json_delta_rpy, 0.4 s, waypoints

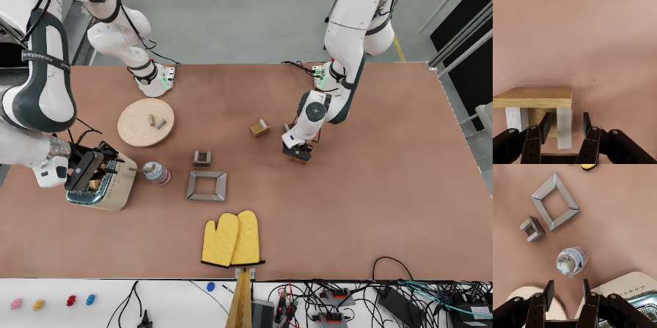R 591 -443 283, -15 23 -96, 80 -54 -25, 44. L 423 257 24, -1 -1 -100, -33 -94 1, 48. Camera 828 28 931, -35 -1 -94, 0 100 -1

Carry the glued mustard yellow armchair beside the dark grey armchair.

{"right": {"position": {"x": 0.0, "y": -0.1, "z": 0.0}}, "left": {"position": {"x": 1.8, "y": 2.5, "z": 1.7}, "rotation": {"roll": 0.5, "pitch": -0.3, "yaw": 0.0}}}
